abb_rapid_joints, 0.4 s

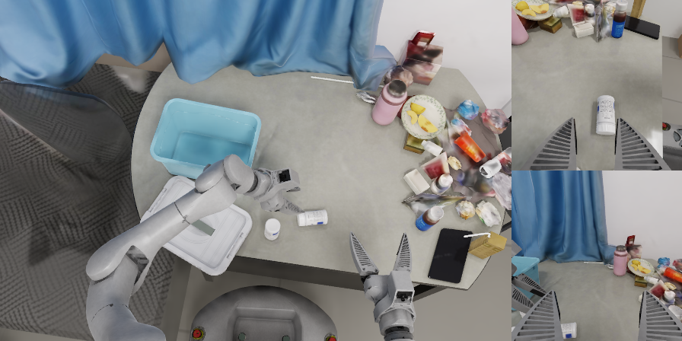R joints -127 2 8 -164 6 -17 6, 348 -246 295, 94 3 -34, 3 -100 -1, 119. L joints 13 34 51 -108 -10 58 -51, 489 -63 138, 12 -58 -81, -98 -19 -1, 60. Camera 38 56 1375, 40 1 -92, 5 -100 2
T_ROB_R: MoveAbsJ [-127.0,2.4,7.6,-164.3,5.8,-17.1,6.1], vmax, fine, tool0;
T_ROB_R: g_MoveTo 118.9;
T_ROB_L: MoveAbsJ [12.5,34.0,51.2,-107.7,-10.2,57.7,-51.1], vmax, fine, tool0;
T_ROB_L: g_MoveTo 59.6;

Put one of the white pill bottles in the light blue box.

T_ROB_R: g_MoveTo 118.7;
T_ROB_L: MoveAbsJ [6.9,25.8,62.1,-99.8,-5.6,61.5,-51.7], vmax, fine, tool0;
T_ROB_L: g_MoveTo 75.2;
